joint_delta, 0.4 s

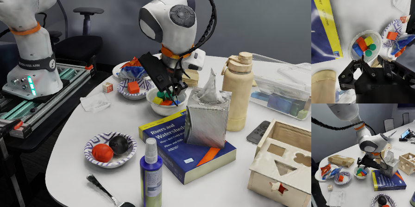R joints -4 21 2 -128 36 131 -78, 484 67 92, -18 45 -87, -69 57 44, 56. Camera 689 -820 577, -24 82 -52, 96 28 0

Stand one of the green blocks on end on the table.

R505525509498510531486499
